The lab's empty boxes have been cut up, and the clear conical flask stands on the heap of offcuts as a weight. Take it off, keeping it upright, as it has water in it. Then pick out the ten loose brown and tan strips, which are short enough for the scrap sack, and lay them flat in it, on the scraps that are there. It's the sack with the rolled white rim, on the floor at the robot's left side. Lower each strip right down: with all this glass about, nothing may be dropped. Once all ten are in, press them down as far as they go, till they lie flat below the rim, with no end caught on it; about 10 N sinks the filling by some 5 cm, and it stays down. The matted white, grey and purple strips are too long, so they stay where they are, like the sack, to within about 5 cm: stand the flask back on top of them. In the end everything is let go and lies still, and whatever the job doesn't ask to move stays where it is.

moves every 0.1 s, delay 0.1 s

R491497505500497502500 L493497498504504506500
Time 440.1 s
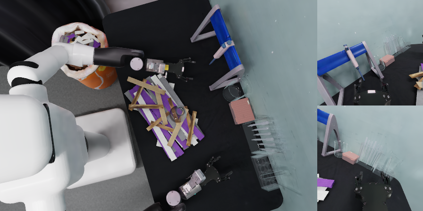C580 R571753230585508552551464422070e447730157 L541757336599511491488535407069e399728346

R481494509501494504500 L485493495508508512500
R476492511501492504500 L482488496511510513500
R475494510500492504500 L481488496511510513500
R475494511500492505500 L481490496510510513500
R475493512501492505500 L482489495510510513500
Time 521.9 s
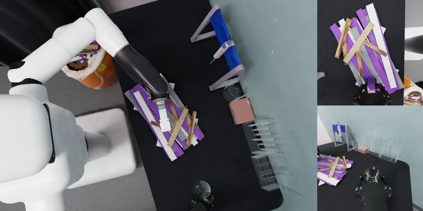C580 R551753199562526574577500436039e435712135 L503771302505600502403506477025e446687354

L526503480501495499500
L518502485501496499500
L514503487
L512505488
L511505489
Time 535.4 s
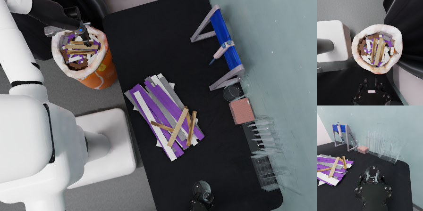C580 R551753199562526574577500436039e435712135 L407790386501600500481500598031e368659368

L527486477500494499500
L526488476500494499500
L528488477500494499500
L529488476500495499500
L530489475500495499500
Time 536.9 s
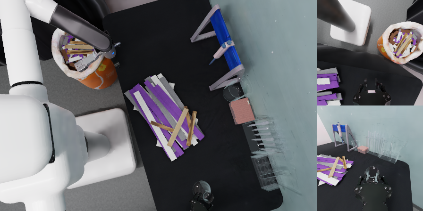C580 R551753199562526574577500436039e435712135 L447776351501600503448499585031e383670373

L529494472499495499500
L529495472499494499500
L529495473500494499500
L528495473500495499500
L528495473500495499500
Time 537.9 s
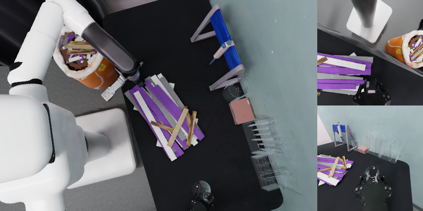C580 R551753199562526574577500436039e435712135 L474771325502600504430499571031e415684371

L527497472500494500500e539499486
L528498472500494499500e540494484
L528498475501495499500
L527498474500494500500
L526499473500494500500
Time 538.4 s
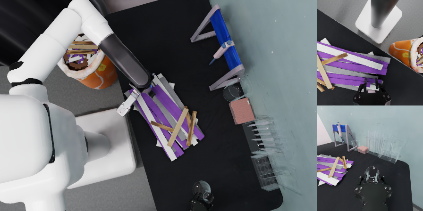C580 R551753199562526574577500436039e435712135 L487771312502600504422499563031e433685364

L527499472500494499500e535492476
L527500472500494500500e535489474
L528500475501494500500
L528501474501494500500
L526503473501494500500
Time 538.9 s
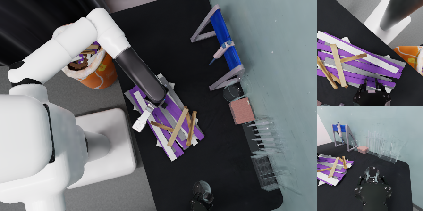C580 R551753199562526574577500436039e435712135 L501771298501600504416499554031e449684352

L526503472500494500500e527491468
L524504472500494500500e526488466
L528503477502496499500
L525504477501497500500
L521505479
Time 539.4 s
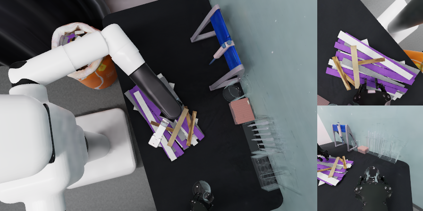C580 R551753199562526574577500436039e435712135 L514772286501600505411499545031e461682336

L515505482e513491473
L512505486e511488477
L513502493
L510503494
L507503493
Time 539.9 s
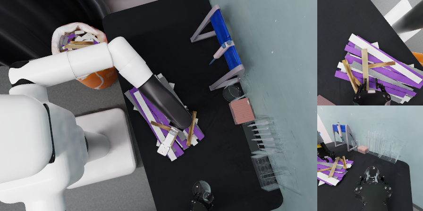C580 R551753199562526574577500436039e435712135 L521774278501600505410499544031e466680324

L504504494e504494489
L504504494e504493489
L507501498
L506501496
L503502496
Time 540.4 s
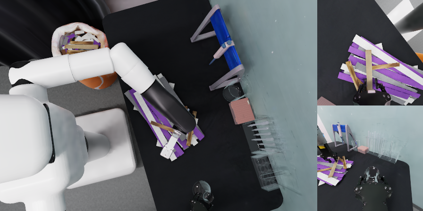C580 R551753199562526574577500436039e435712135 L524775276501600505410499544031e468679319

L500502498
L499502500e501496499
hold
hold
hold
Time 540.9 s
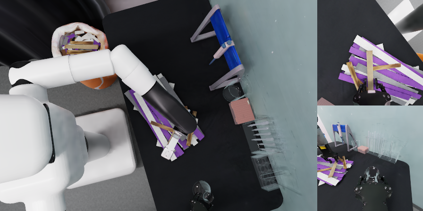C580 R551753199562526574577500436039e435712135 L524776275501600505410498544031e468679317

hold
hold
hold
L500503500
L501508500
L500511499
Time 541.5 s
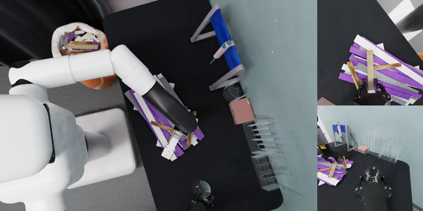C580 R551753199562526574577500436039e435712135 L525776275501600505410498544031e468679317

L499513499
L500510500
L500508500
L500508500
L499507500500500500495
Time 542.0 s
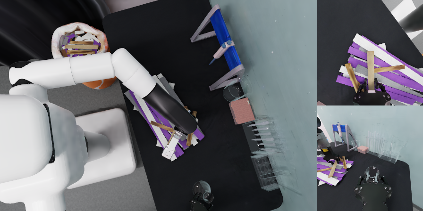C580 R551753199562526574577500436039e435712135 L525781275501600505410498544031e468682315

L499506500500499500495
L499504500500500500495
L498503501500500500495e501497499
L498503501500500500495
L499503502501500500495
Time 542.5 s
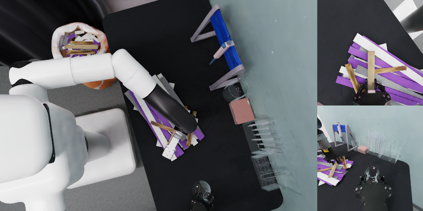C580 R551753199562526574577500436039e435712135 L525782275501600505410499544025e468682315

L499503501501500500495
L498503500500500500495
L498503501500500500495
L499503501500500500508
L499501501
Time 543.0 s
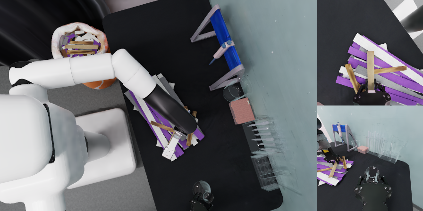C580 R551753199562526574577500436039e435712135 L525782275501600505410499544023e468682315

L498500500
L498499501
L500500500
L500500500
hold
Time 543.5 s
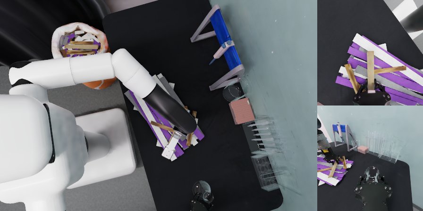C580 R551753199562526574577500436039e435712135 L525782275501600505410499544023e468681315

hold
hold
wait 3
L488483510
L476466521500501500500
L474469527500504500500
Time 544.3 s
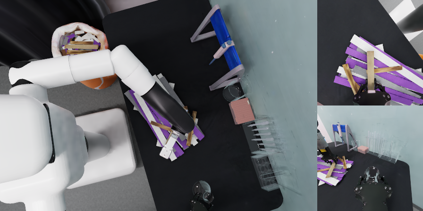C580 R551753199562526574577500436039e435712135 L521778277501600505410498544023e467679319

L475481525499507499500
L474489524499507500500
L474491526500507500500e486477529
L474493525500507499500e485477525
L472494526500507500500
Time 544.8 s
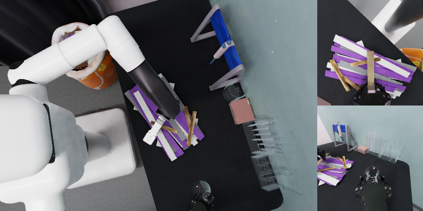C580 R551753199562526574577500436039e435712135 L508770289501600504415499553023e461667338

L473496526500507500500
L473497525500507500500
L472497525500507500500
L472498525500507500500
L472499525500507500500
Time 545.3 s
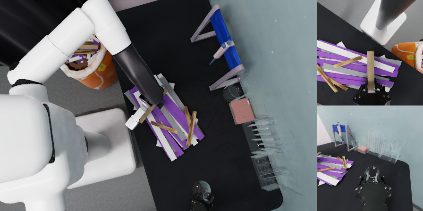C580 R551753199562526574577500436039e435712135 L494769301502600504423499564023e451661350

L472499525499507500500
L472500525499507500500
L472500525500507500500
L471501524500507501500
L472501524499507501500e462510525
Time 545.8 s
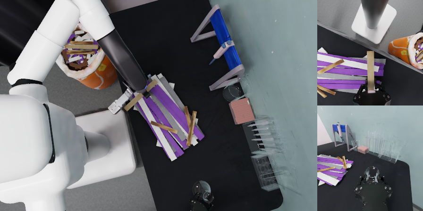C580 R551753199562526574577500436039e435712135 L480769313502600503432499573023e438658361

L472501524499506500500e457515526
L471503522499505500500
L470503522499506501500
L471503524500507501500
L472503524500506500500e449518514
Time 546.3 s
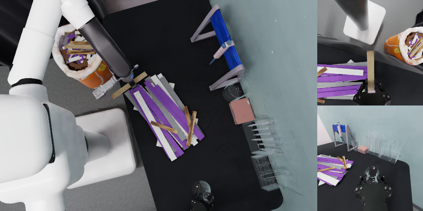C580 R551753199562526574577500436039e435712135 L465770325502600503442499581023e418662371

L472504523499506500500e444522512
L470505523498505500500
L470505523499505500500
L470505523499506501500
L472505523499506501500
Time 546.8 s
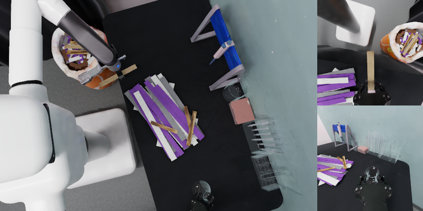C580 R551753199562526574577500436039e435712135 L451772337502600502453499588023e393668375

L473506523500505500500
L472506523500506500500
L471507523499506500500
L471507524499505501500e465497488
L471508525500505501500e472492488
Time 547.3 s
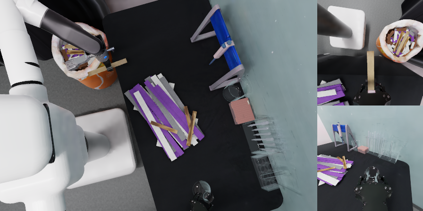C580 R551753199562526574577500436039e435712135 L438775348502600501465500594023e371672370

L469509525501506501500
L467509524500506502500
L470509525500505501500
L471510526500505501500
L470510524500506501500e491483494
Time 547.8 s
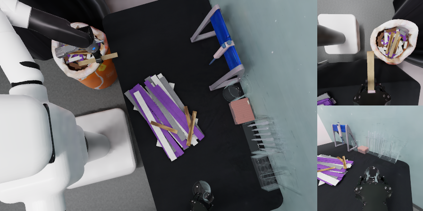C580 R551753199562526574577500436039e435712135 L424780360502600501477500597023e359669364

L469511524500506501500e497479497
L468512525501506502500
L467513525501506502500
L471514524500506502500
L470515524500506502500e508489504
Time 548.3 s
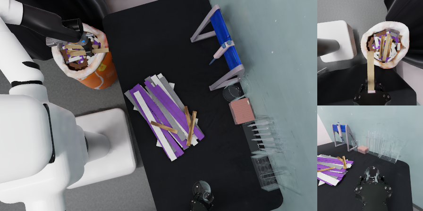C580 R551753199562526574577500436039e435712135 L411785372502600500489500599023e357663362

L471516524500506502500e511489506
L470517524501506502500
L472518524501506501500
L472519522500505502500
L474522521500503502500
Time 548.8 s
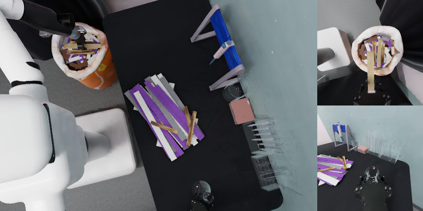C580 R551753199562526574577500436039e435712135 L399793383502600500499500600023e361661364

L476524520
L476525520
L479527519e533513515
L481530517e540517516
L481532514
